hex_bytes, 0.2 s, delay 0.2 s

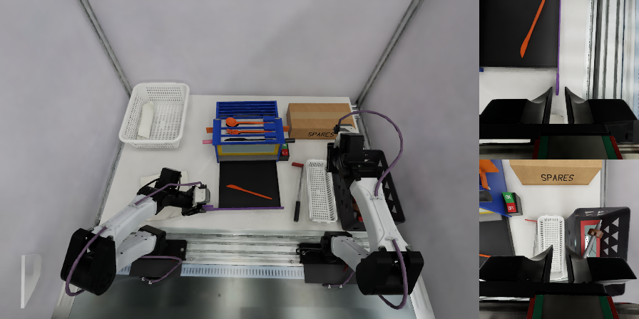R 338 783 445, 14 71 69, 99 -12 -8, 25. L -140 909 326, 79 61 6, 6 2 -100, 24. Camera 960, 0 86 51, 100 0 0

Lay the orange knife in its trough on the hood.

800800800800800800B488008008008048097FEB3D
